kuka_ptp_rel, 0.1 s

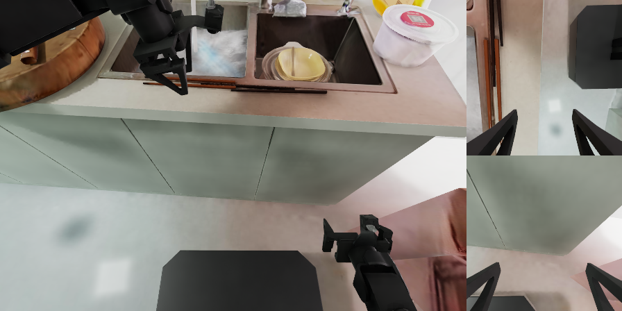R joints 38 7 -4 -108 -1 -2 14, 334 -269 -178, 83 -9 -54, -1 -99 14, 99. L joints 76 -38 -75 93 84 -37 -84, 543 118 107, 0 -24 -97, -100 2 0, 61. Torso joints 120. Base. Camera 218 23 377, 50 0 -87, 0 -100 0

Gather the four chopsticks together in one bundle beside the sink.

L: GRIP(60.4)
SET_base({forward 4.8, left -0.4, turn_left -0.28})
